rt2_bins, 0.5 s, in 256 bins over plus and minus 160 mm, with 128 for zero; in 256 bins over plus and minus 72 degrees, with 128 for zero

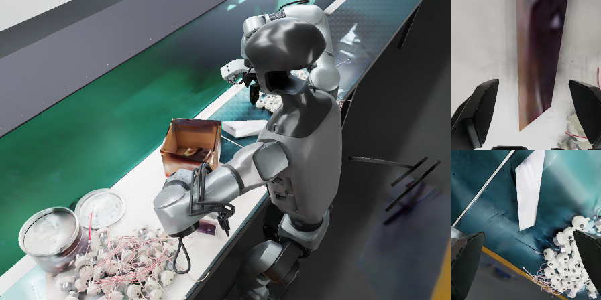R 238 -192 171, -1 -1 -100, 71 -71 0, 81. L 156 196 23, -1 -1 -100, -37 93 -1, 65. Camera -207 530 833, 40 -54 -74, -80 -60 0

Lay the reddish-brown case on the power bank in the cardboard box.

0 128 128 128 128 128 128 0 128 128 124 128 128 128 52
